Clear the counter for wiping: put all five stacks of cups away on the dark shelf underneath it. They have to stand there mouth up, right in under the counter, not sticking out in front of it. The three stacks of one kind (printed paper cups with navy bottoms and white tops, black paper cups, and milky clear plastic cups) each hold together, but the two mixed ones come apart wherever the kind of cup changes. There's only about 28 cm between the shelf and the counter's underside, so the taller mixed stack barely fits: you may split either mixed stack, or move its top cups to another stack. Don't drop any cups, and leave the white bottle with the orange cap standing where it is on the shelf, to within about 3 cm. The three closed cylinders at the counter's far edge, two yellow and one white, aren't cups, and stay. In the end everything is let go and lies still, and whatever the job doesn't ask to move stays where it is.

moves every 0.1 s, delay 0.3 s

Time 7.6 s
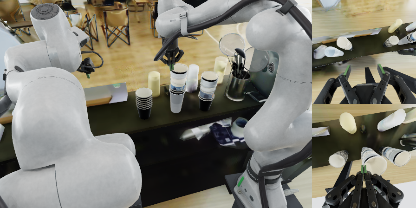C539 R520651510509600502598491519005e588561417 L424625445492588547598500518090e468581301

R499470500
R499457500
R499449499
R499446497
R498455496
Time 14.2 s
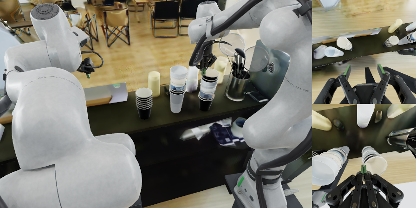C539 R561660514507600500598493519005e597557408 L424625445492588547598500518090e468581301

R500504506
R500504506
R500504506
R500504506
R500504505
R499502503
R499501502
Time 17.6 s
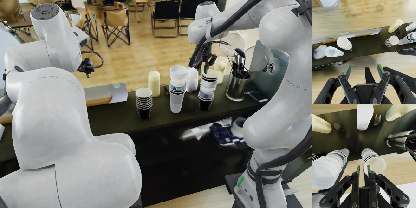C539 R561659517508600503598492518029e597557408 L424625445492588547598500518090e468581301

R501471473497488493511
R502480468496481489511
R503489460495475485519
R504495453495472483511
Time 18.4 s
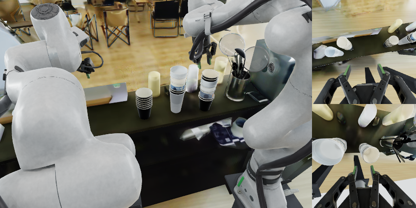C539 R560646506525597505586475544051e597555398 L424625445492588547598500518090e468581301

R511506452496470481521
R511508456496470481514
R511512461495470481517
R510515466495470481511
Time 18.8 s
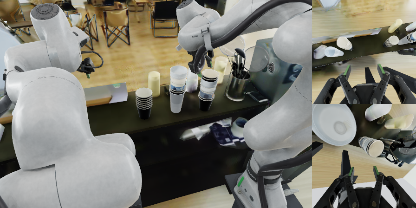C539 R560648494540591513564462567073e597555389 L424625445492588547598500518090e468581301

R508518471496469482505
R506521476496469482500
R505524480496469483500
R504527483496469483500
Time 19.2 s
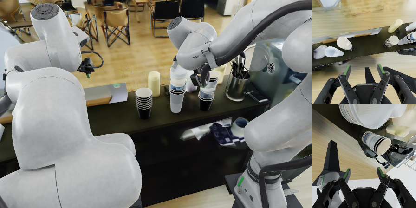C539 R562653484552582524533455583090e598555382 L424625445492588547598500518090e468581301

R504530488496469483500
R503533491496469483500
R502536494496469482500
R500539495496470482500
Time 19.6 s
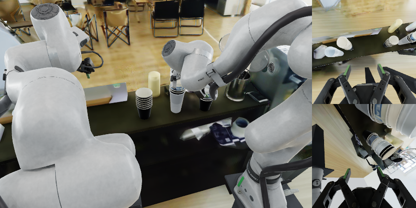C539 R562662479557572539498454589090e598555380 L424625445492588547598500518090e468581301

R498542497495470482500
R496544497494471482500
R496546498494471482500
R495547499495472483500
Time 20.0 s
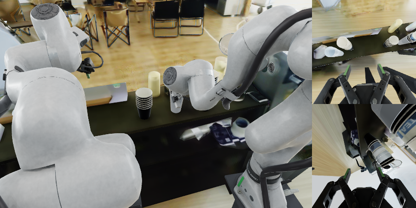C539 R563672479555562556462459583090e596555382 L424625445492588547598500518090e468581301

R496547500495473483500
R496547500495473484500
R497544503496474484500
R499541506496474483500
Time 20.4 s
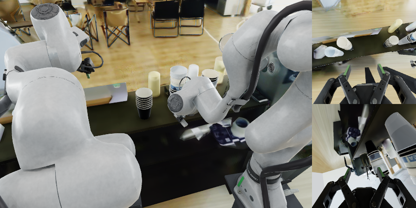C539 R562684479547553570431473567090e592555391 L424625445492588547598500518090e468581301

R502537513497477484500
R505534519498480485500
R510532532499486489500
R515530543500491492500
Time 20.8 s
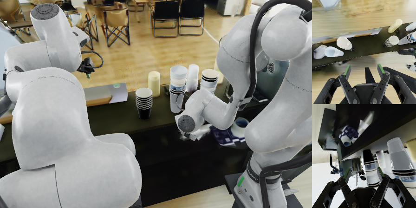C539 R561697480532550580411489543090e588558404 L424625445492588547598500518090e468581301

R516524550500495495500
R517519553500498496500
R514514545500499497500
R511510536500499497500
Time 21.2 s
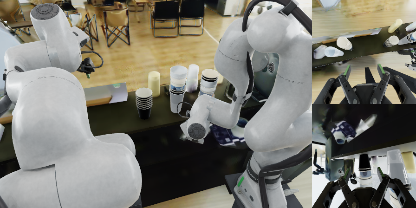C539 R564704489524548584404497529090e586562417 L424625445492588547598500518090e468581301

R506507523500499497500
R504504513500500497500
R502502508500500497500
R503500506500500497500
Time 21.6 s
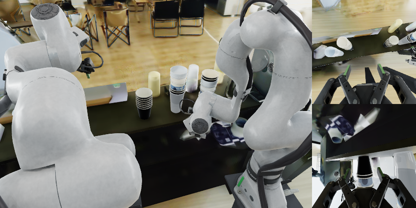C539 R567708500523547585404497528090e588565426 L424625445492588547598500518090e468581301

R503499506500500497500
R503499506500500497500
R504499505500500497500
R504499505500500497500
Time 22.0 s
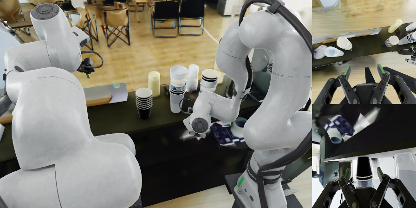C539 R566708500523548585404498528090e588566427 L424625445492588547598500518090e468581301

R504499505500500497500
R504499505500500497500
R504499505500500497500
R503499505
R501500503
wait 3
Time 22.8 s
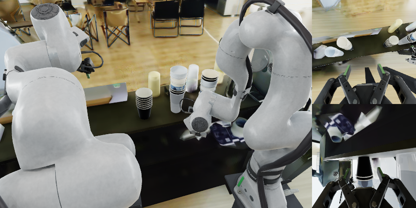C539 R568708502524547585404500528090e588566427 L424625445492588547598500518090e468581301

R502501508
R505500517
R508500528
R511502536
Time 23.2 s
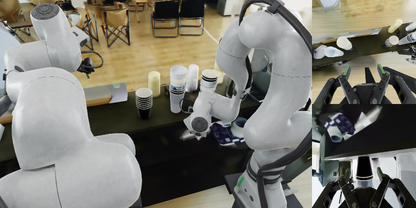C539 R567708502524547585404500528090e588566428 L424625445492588547598500518090e468581301

R511504537
R511505535
R509506530
R507506525
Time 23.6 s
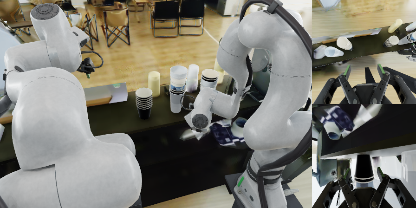C539 R570707511525545586404500528090e589567430 L424625445492588547598500518090e468581301

R504505515
R501505508
R500504502
R499503500
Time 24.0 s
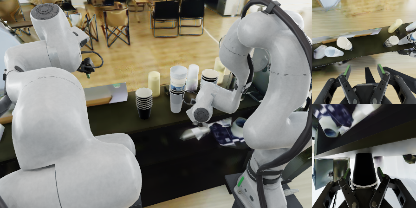C539 R573707520525545586404500528090e591569433 L424625445492588547598500518090e468581301

R500502500
R500502500
hold
R500502500
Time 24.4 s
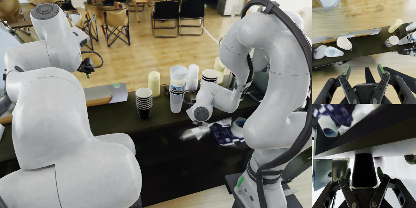C539 R573708520525546585404501528090e591569434 L424625445492588547598500518090e468581301

R500502500
hold
hold
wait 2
R498499499
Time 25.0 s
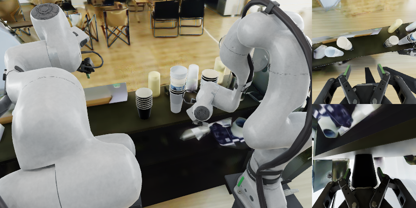C539 R573708520525547585404500528090e591569434 L424625445492588547598500518090e468581301

R498499499
R498499499500500500460
R498499499500500500460
R499499499500500500460
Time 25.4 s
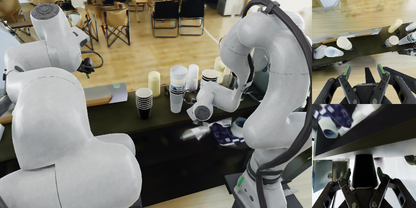C539 R573709520525547585404500528090e591569434 L424625445492588547598500518090e468581301

R499499499500500500460
R499499499500500500460
R499499499500500500460
R499499499500500500460
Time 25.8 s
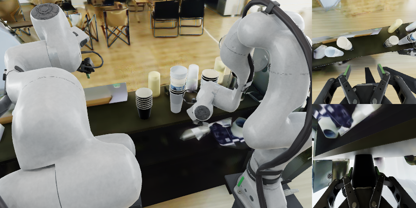C539 R573708520525547585404500528074e591569434 L424625445492588547598500518090e468581301

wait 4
R499492497
R498484495
R497476487
R497469480
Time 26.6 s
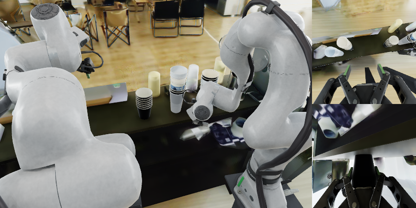C539 R573708520524547585404500527074e591569434 L424625445492588547598500518090e468581301

R496470468
R495474458
R491480444
R488483434503501499490
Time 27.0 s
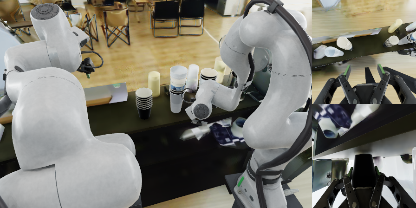C539 R570705517523549584404500527074e591566429 L424625445492588547598500518090e468581301

R487484430504501499490
R488482430505501499490
R490487440506502500490
R492491450507502500490
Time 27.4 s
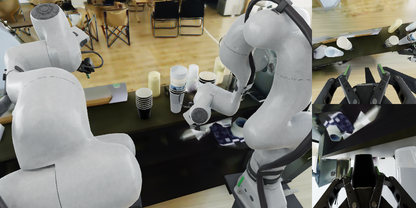C539 R564704499523552582404501526074e589562421 L424625445492588547598500518090e468581301

R494502463507501500490
R494513472506500501490
R492532481505499501490
R489549487504498501490
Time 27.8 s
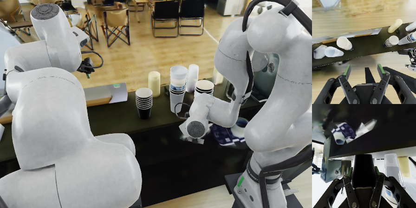C539 R559704482523551583403502525074e585561415 L424625445492588547598500518090e468581301

R484564491504497501490
R481576493503496501490
R480583495503496501490
R481585495503496500490
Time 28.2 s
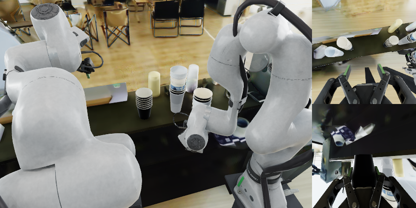C539 R556713476519549585402501521074e577568423 L424625445492588547598500518090e468581301

R481585496503496500490
R481583496504496500490
R482581497504495500490
R482580497505495501490
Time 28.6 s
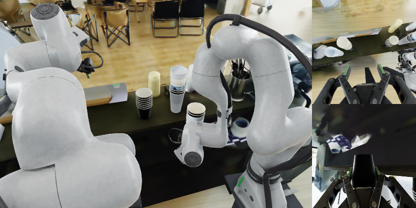C539 R549735472514550585401501515074e565587439 L424625445492588547598500518090e468581301

R483578497505494501490
R483577497506494501490
R485570498506494501490
R487564499506495501490
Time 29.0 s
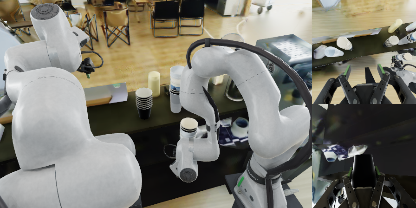C539 R543758469509552585401501510074e553610446 L424625445492588547598500518090e468581301

R490551505506495501490
R493539510506496501490
R497525521506497501490
R500515529506498501490
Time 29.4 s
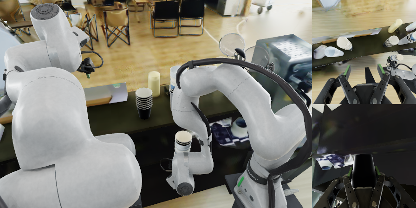C539 R537778467505552585400501505074e547628446 L424625445492588547598500518090e468581301

R503507531505498500490
R504504528504498500490
R505502519502498500490
R505502511
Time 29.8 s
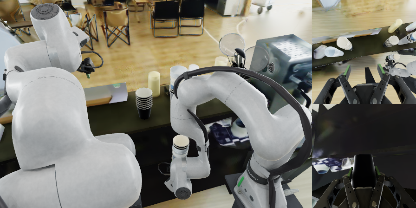C539 R536784473504549587400500504074e546636445 L424625445492588547598500518090e468581301

R505501506
R505500504
R506500503
R506500504
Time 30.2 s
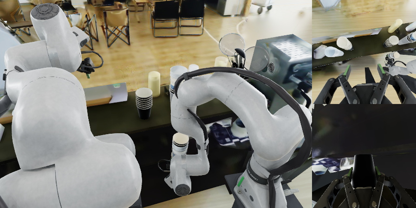C539 R535785476504548587400499504074e546637446 L424625445492588547598500518090e468581301

R506500504
R506500504
R506500504
R506500504
R505500503
R503500500
R501500498
R500499498
R499499498
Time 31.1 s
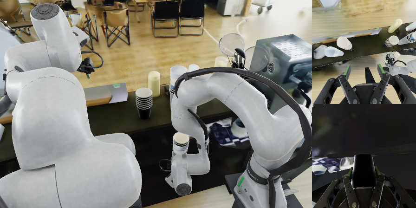C539 R537785478503548588400500503074e546637446 L424625445492588547598500518090e468581301

R499498499
R499498499
R499498499
R499498499
R499498499
R499498499
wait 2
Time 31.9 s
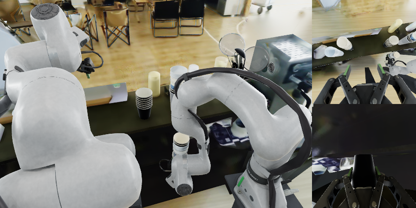C539 R537785477503548588400501503074e546637446 L424625445492588547598500518090e468581301

hold
R501498500
R501498500
hold
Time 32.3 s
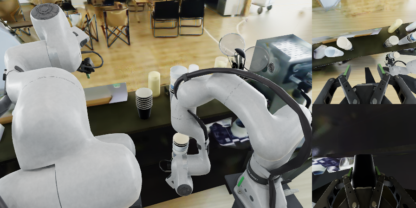C539 R536785477502548588400500502074e546637445 L424625445492588547598500518090e468581301

hold
hold
hold
R501498508
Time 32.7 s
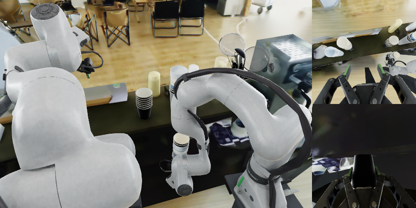C539 R537785477502548588400500503074e546637445 L424625445492588547598500518090e468581301

R501498516
R501499530
R500501540
R499505551
R500507557
R501509559
R501510559498500498490
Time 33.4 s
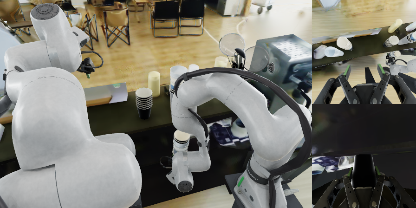C539 R537784487502545589400499502074e547636447 L424625445492588547598500518090e468581301

R501511551498500498490
R500513543497499498490
R499516531497499497490
R499518522497499497490
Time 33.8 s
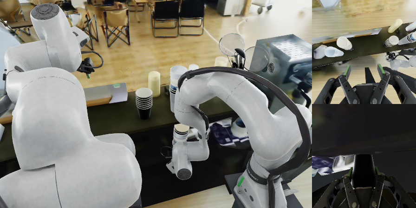C539 R538784505502545589400498503074e550636450 L424625445492588547598500518090e468581301

R499521515498499497490
R500524511498499498490
R500522508498499498490
R501520505498499498490
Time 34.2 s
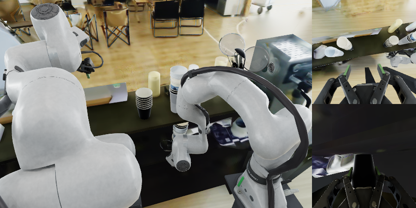C539 R538784513502546589400498504074e553637452 L424625445492588547598500518090e468581301

R501516504498499498490
R501514503498499497490
R501513503498499497490
R501513503498499497490
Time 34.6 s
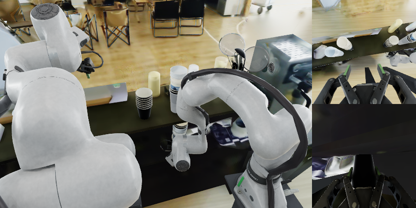C539 R537786514502545589400498503074e553639452 L424625445492588547598500518090e468581301

R501513502498499498490
R502513502498499498490
R502513502498499498490
R502512502498499498490
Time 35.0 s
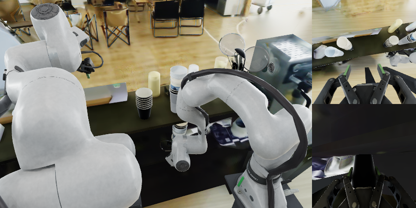C539 R537787514502545589400498503074e553639452 L424625445492588547598500518090e468581301

R501512502498499498490
R501512502498499498490
R501512502498499498490
R501512502498499498490
R501514502498499498490
R502516502
R502513502
R501510501
R499506501
R499504500
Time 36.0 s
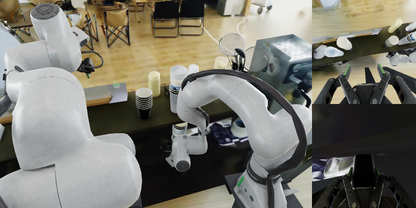C539 R538789515502546589400499502074e553641452 L424625445492588547598500518090e468581301

R499504500
R500504499
R500504499
R500504499
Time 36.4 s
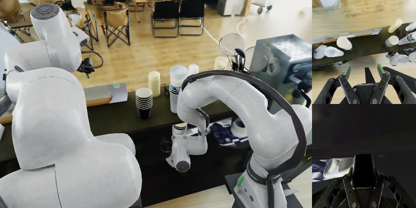C539 R538790515502546589400500502074e554642452 L424625445492588547598500518090e468581301

R500504499
R500504499
R500504499
R500504499
R500504499
R500504499499501500517
R500504499499501500516
R500504499499501500516
R500502499500500500510
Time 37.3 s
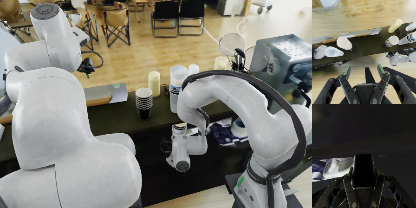C539 R538790515502546589400500502074e554642453 L424625445492588547598500518090e468581301

hold
R499497500
R499495500
R499495500
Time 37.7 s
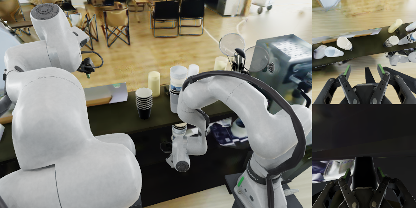C539 R538792515502547588400500503090e554643453 L424625445492588547598500518090e468581301

R499495500
R499495500
R499495500
R500495500
R499494492
R499493484
R499492468
R499489456
R499483442
R500477433503501500500
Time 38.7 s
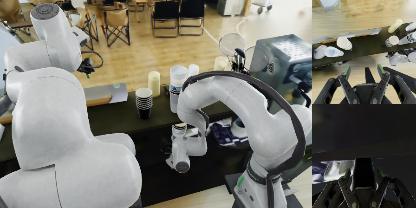C539 R537793512502549587400500502090e554644452 L424625445492588547598500518090e468581301

R499467433503501501500
R499458438504501501500
R500445450504502501500
R500435460504503501500
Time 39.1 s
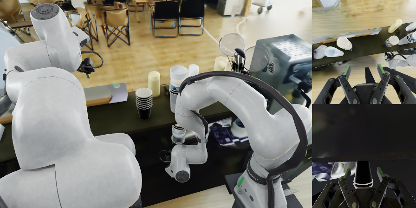C539 R536794493502550587400501501090e550642449 L424625445492588547598500518090e468581301

R500422472504504501500
R500413480504505501500
R500405488504505501500
R500401492504504500500
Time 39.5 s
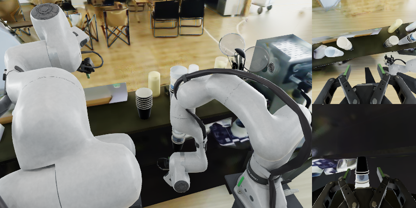C539 R533784479503550587400501503090e545633444 L424625445492588547598500518090e468581301

R501399494504504499500
R502400494503503499500
R503402493502503499500
R504404492501504499500
